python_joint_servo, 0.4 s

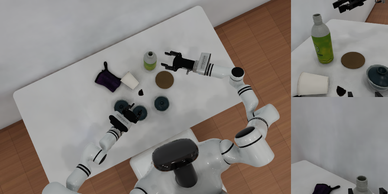R joints 6 99 -94 -63 127 51 -100, 447 -195 215, 69 68 -24, 70 -72 0, 51. L joints -29 -78 154 99 -52 -9 8, 311 38 137, 34 -69 -64, -92 -39 -7, 42. Camera 180 49 1402, 13 -6 -99, -46 -89 0
right.servo_j([0.108, 1.726, -1.646, -1.100, 2.219, 0.895, -1.752])
right.gripper.move(0.051)
left.servo_j([-0.500, -1.361, 2.691, 1.725, -0.907, -0.158, 0.137])
left.gripper.move(0.042)

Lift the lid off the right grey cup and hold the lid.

right.gripper.move(0.050)
left.servo_j([-0.603, -1.408, 2.667, 1.809, -0.908, -0.375, 0.087])
left.gripper.move(0.041)
